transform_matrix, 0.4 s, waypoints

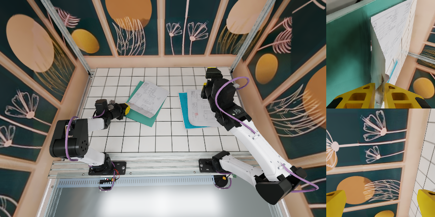R 339 -217 353, 98 -1 -20, -20 -2 -98, 73. L 353 215 67, 64 -62 -46, 44 -20 87, 8. Camera -106 -2 845, 50 -1 -87, -2 -100 0
right matrix: -0.006 -0.204 0.979 0.339 -1.000 -0.020 -0.010 -0.217 0.022 -0.979 -0.203 0.353; gripper: 0.073
left matrix: 0.636 0.439 0.635 0.353 0.759 -0.205 -0.618 0.215 -0.141 0.875 -0.463 0.067; gripper: 0.008

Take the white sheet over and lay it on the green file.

right matrix: -0.007 -0.202 0.979 0.339 -1.000 -0.020 -0.011 -0.217 0.022 -0.979 -0.202 0.353; gripper: 0.074
left matrix: 0.662 0.411 0.627 0.345 0.736 -0.194 -0.649 0.212 -0.144 0.891 -0.431 0.069; gripper: 0.037
